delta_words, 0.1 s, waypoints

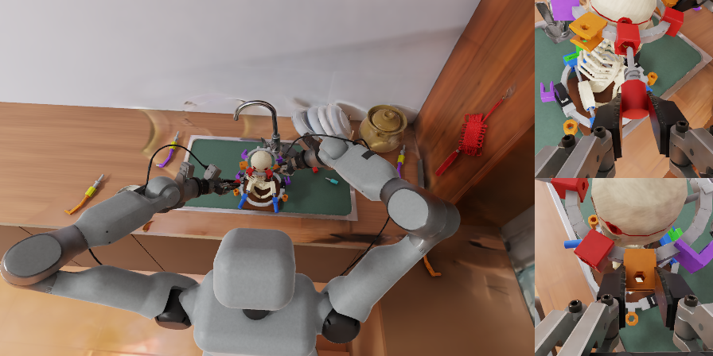R 42 977 681, -53 79 31, 49 -1 87, 24. L -113 978 615, 66 60 45, 70 -26 -67, 20. Camera 1227, 0 84 55, 100 0 0

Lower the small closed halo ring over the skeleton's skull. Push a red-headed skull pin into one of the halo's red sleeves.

R left 1 tipaway 0 close 11 L right 6 away 6 tipaway 0 close 12
